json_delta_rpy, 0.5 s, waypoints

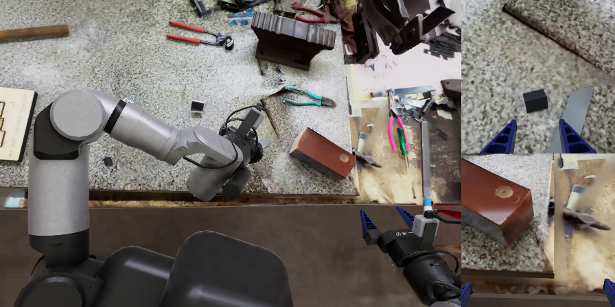R 341 -409 116, 75 33 -57, 37 -93 -4, 103. L 441 -34 43, 63 -26 -73, -28 -96 9, 36. Camera 137 47 862, 28 -5 -96, 29 -95 14

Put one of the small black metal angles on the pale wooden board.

{"left": {"position": {"x": 21.4, "y": -7.9, "z": -26.8}, "rotation": {"roll": 0.1, "pitch": 0.1, "yaw": 0.1}, "grip": 0.32}}
